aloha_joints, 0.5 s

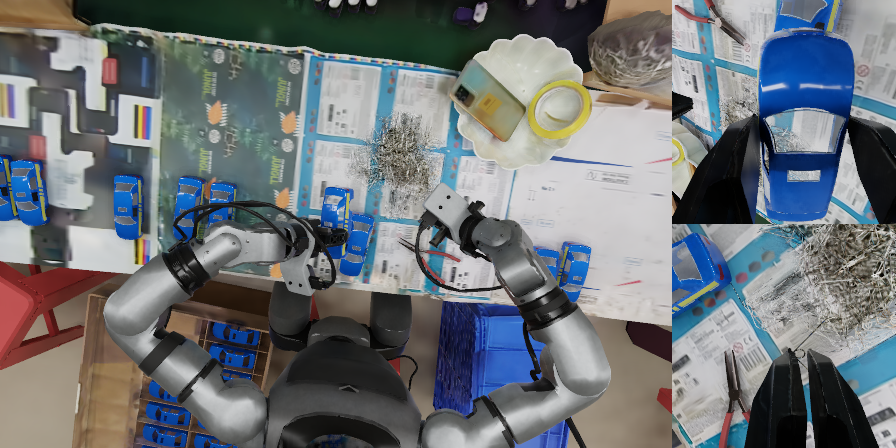R joints -73 -67 76 -2 69 45 30, 273 -129 75, 7 44 -90, 83 -52 -19, 5. L joints -76 70 -80 -14 16 -34 -37, 218 42 102, -3 -55 -84, -9 84 -54, 48. Camera 363 53 804, -18 -2 -98, 12 -99 0
[-1.326, 1.224, -1.395, -0.247, 0.275, -0.593, -0.654, 0.60, -1.273, -1.174, 1.322, -0.043, 1.201, 0.780, 0.518, 0.07]

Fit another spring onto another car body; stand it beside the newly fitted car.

[-1.260, 1.254, -1.342, -0.102, 0.341, -0.777, -0.374, 0.04, -1.077, -1.251, 1.174, -0.094, 1.128, 0.500, 0.649, 0.00]
